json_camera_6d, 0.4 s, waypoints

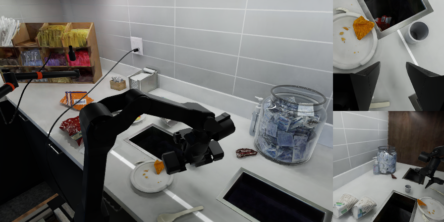R 76 185 700, -8 64 76, 94 -20 27, 47. Camera 567, -1 -88 -48
{"arm": {"position": [0.076, 0.185, 0.700], "rotation": [-0.325, -0.742, 0.587, 0.942, -0.199, 0.271], "gripper": 0.047}}

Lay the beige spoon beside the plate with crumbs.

{"arm": {"position": [0.060, 0.220, 0.649], "rotation": [-0.857, -0.371, 0.356, 0.499, -0.433, 0.751], "gripper": 0.042}}
